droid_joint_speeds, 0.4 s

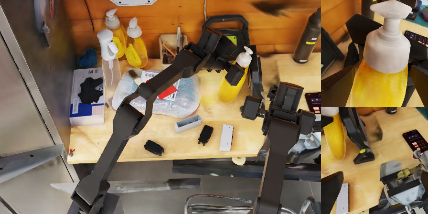R joints -1 71 73 -43 1 0, 357 -240 270, 74 -3 -67, -4 -100 0, 86. L joints -25 136 126 -23 21 6, 566 -98 190, 56 -66 -51, -71 -69 12, 62. Camera -312 -100 1175, 53 17 -83, 29 -96 0

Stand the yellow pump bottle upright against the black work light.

[0.00, 0.00, 0.00, 0.00, 0.00, 0.00, 0.00, 0.08, -0.49, -0.50, -0.02, 0.02, 0.00, 0.05]
